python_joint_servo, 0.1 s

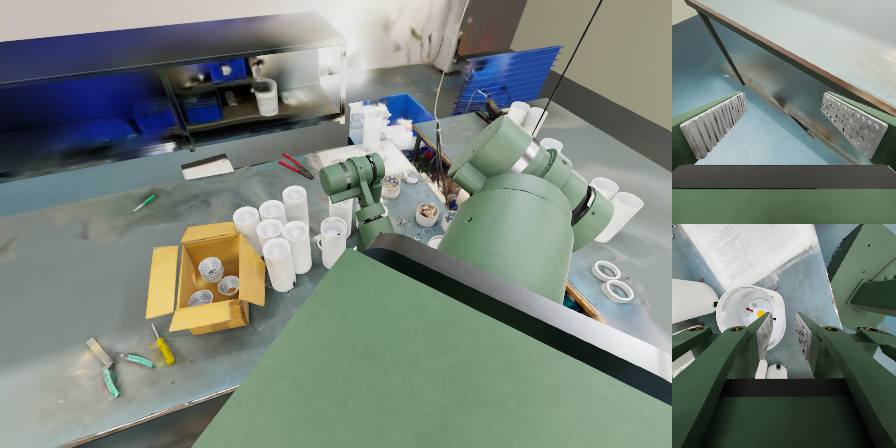R joints 115 -106 111 111 -29 -126 -56, 295 -523 170, 0 0 -100, -41 91 0, 29. L joints -79 -90 105 -100 18 45 -22, 605 418 106, 72 0 -69, 1 -100 1, 85. Torso joints 368. Base. Head -58 48. Camera 85 -54 904, 36 -57 -74, -84 -54 0
right.servo_j([2.011, -1.852, 1.943, 1.934, -0.506, -2.206, -0.978])
right.gripper.move(0.029)
left.servo_j([-1.374, -1.564, 1.836, -1.750, 0.309, 0.783, -0.384])
left.gripper.move(0.085)
torso.move(0.368)
base.move(0.000, 0.000, 0.000)
head.move(-1.011, 0.837)

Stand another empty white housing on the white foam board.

right.servo_j([1.998, -1.858, 1.951, 1.923, -0.501, -2.180, -0.975])
right.gripper.move(0.030)
base.move(0.000, 0.000, -0.001)
head.move(-1.009, 0.836)
